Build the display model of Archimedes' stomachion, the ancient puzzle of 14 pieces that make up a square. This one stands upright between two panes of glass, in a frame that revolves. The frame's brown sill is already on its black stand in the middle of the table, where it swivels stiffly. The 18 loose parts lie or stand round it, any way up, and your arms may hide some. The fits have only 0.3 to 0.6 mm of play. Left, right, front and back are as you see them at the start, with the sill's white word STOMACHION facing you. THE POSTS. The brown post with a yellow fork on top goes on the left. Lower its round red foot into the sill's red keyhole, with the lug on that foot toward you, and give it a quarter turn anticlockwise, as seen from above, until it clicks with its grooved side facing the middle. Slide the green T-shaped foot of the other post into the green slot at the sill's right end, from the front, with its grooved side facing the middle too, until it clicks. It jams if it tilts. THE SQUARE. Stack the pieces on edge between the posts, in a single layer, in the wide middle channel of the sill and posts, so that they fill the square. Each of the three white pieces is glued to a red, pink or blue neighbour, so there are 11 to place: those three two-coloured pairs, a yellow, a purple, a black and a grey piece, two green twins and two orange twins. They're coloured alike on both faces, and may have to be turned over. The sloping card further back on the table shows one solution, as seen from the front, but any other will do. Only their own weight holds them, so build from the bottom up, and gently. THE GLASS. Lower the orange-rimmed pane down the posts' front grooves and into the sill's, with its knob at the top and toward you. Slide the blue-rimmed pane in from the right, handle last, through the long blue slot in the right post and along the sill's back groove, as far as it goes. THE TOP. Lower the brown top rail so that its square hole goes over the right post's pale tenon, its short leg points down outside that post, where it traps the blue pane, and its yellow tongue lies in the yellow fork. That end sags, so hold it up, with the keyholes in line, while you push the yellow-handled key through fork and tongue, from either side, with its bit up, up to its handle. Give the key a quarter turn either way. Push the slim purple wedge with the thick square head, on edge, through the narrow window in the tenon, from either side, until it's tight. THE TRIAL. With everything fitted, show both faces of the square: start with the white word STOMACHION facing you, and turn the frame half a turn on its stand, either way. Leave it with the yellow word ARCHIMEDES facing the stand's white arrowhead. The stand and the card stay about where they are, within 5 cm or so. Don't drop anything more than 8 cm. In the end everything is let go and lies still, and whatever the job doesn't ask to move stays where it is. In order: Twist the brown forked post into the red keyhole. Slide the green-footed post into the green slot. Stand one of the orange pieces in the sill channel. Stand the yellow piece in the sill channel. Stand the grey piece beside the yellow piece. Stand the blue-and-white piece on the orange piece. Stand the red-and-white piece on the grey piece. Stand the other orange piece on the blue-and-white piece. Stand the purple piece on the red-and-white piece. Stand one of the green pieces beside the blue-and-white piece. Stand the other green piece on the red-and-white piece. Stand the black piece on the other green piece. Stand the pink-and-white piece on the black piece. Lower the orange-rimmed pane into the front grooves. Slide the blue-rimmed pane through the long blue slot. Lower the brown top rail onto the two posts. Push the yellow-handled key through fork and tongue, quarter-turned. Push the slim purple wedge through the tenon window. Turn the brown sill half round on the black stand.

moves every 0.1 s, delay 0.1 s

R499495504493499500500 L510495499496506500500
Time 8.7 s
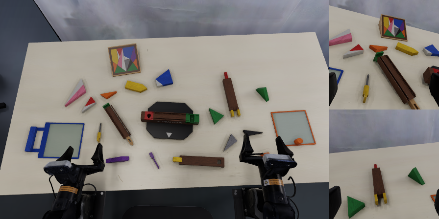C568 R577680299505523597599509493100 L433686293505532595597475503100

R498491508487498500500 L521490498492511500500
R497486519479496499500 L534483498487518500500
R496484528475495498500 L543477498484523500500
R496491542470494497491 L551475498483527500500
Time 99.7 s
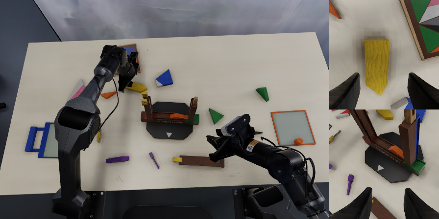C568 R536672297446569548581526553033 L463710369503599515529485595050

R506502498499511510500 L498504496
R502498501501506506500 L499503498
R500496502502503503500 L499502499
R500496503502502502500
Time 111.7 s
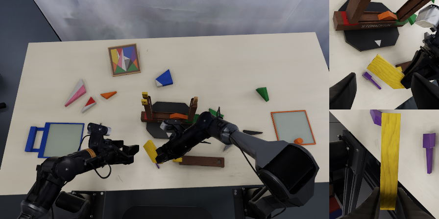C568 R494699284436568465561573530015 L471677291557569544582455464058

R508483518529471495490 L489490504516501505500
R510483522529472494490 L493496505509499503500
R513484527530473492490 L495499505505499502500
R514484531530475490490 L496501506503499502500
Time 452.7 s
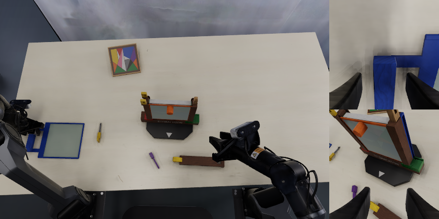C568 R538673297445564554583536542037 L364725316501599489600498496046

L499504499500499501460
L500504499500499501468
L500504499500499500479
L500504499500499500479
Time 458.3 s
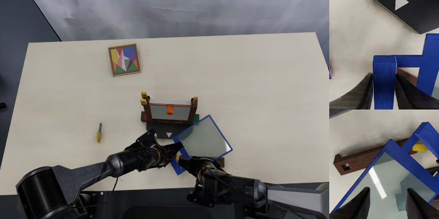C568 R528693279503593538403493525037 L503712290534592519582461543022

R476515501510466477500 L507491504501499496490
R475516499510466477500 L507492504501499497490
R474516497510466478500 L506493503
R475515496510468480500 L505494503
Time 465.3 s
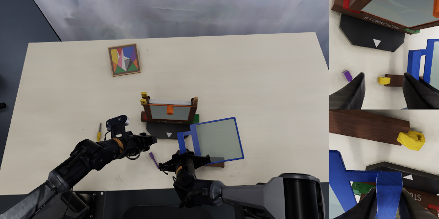C568 R516702292503581559401510491022 L482683298548578539585448500039

R524481519498536526490 L463481488527520507500
R525481518499535527490 L470486487525518507500
R525482517499535527490 L479491488520514506500
R525482516499535527490 L485495489516511506500
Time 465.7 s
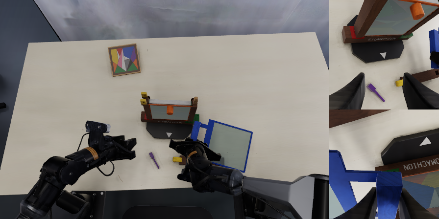C568 R524694299503582558406483530022 L470674295553567552585459466039

R525482514500535528490 L492500491508507504500
R525481513501534529490 L496504493502503502500
R525481512502534529490 L499505495
R525481511502534530490 L500506496
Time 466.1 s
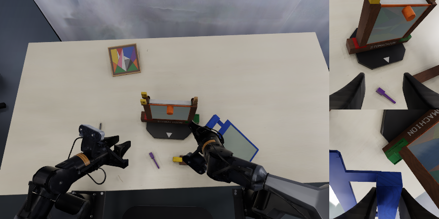C568 R534687305502581558432459561022 L467672294554562557583468455039

R525481509502534530490 L500506496497501501500
R526481508503533530490 L500506496497501501500
R525481507504533531490 L500506496
R525481507506533531490 L500504498
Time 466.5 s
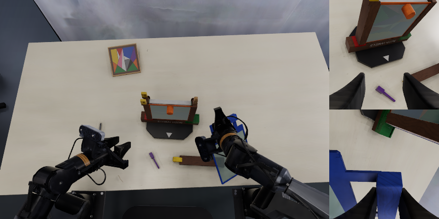C568 R545679309502580560473443577022 L467672293555563556583467455039

R523482506507532532490 L500503499
R523482506508532532490
R523482505509531533490
R523483505510531533490
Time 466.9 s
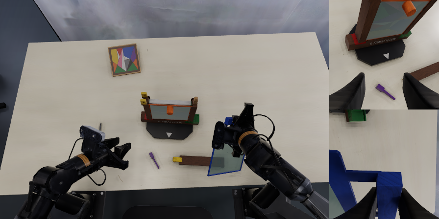C568 R555673310502576565520436574022 L467673292555563555583467455039

R522484505512531534490
R522484506513530534490
R522485507515530534490
R522486508517529533490
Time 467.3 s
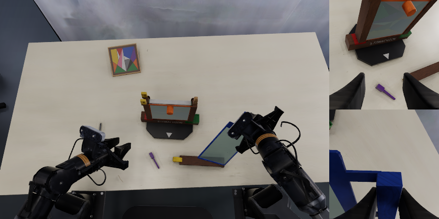C568 R566669311504570571562442553022 L467673292555563555583467455039

R523490510519529533490
R524493513521528533490
R523506519521525532490
R521517524522521531490
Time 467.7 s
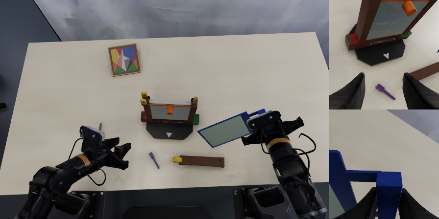C568 R577669313511560579589458520022 L467673292555563555583467455039

R512527523519514527490
R505530521517509525490
R498530518515505524490
R495527516514504524490
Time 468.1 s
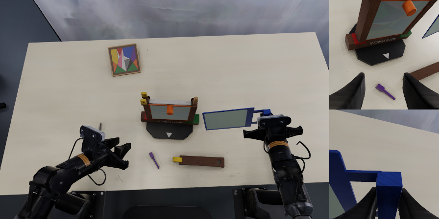C568 R582681317511551585598479500022 L467673293555563555583467455039

R493515519513503520490
R493506523512503515490
R497499524509504509490
R502496522508505505490
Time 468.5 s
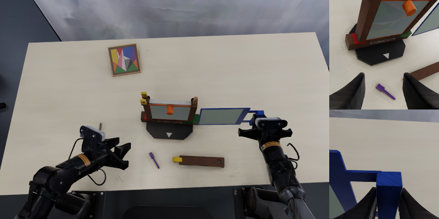C568 R580690321504548587600495498022 L467673293555563555583467455039

R504494516506505504490
R504490513507504504490
R505486511508504504490
R504485511508504504490
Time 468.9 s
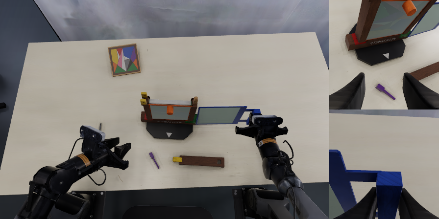C568 R579693323504551586600495498022 L467673293555563555583467455039

R504485511508504504490
R505485511508504504490
R504485510508504504490
R504485509508504504490
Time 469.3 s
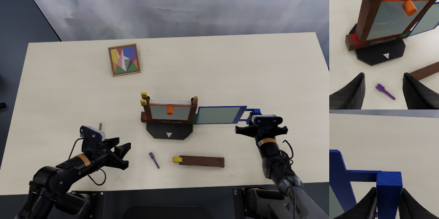C568 R579693323504550586600495498022 L467673293555563555583467455039

R504486508507504504490
R503487507507504504490
R503489505506503504490
R502491504504502503490
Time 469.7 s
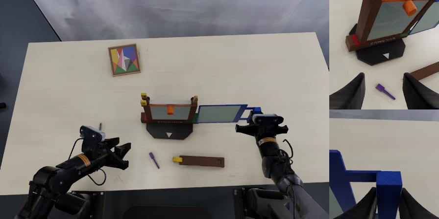C568 R580692324505547588600496496022 L467673293555563555583467455039

R501495502502501502490
R499498500
R498503497
R496515492493496495490
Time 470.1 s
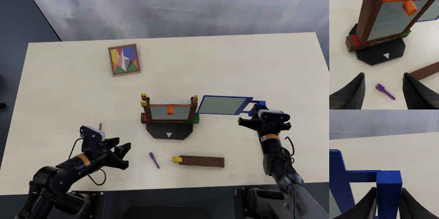C568 R581686328507539592599504491023 L467673293555563555583467455039

R496517491492496495490
R496516492493497495490
R497511494495497496490
R498506496498498498490
